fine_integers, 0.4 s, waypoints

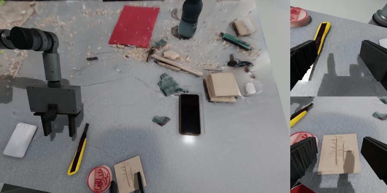R 397 -259 68, 29 71 -64, 93 -38 0, 72. L 308 15 77, -58 -52 -63, -75 65 16, 72. Camera 517 -254 561, 19 33 -92, 77 -63 -7
39679,-25939,6809,-20648,-13866,-9628,7200,30843,1458,7662,10174,-20298,2803,7187

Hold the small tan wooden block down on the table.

39680,-25945,6798,-20654,-13866,-9619,7200,31318,-2516,7213,8666,-20432,4467,7190
